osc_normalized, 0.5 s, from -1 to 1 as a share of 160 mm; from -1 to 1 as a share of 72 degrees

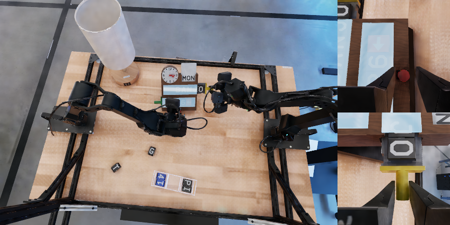R 171 -139 111, 55 59 -60, 70 7 71, 14. L 69 -1 58, 65 -44 -61, -71 -7 -71, 24. Camera -241 29 905, 34 2 -94, 7 -100 0

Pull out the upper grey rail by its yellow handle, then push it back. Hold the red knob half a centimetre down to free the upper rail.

[0.018, -0.178, -0.002, 0.000, 0.000, 0.000, 1.00, -0.046, 0.023, 0.073, 0.000, 0.000, 0.000, 0.40]
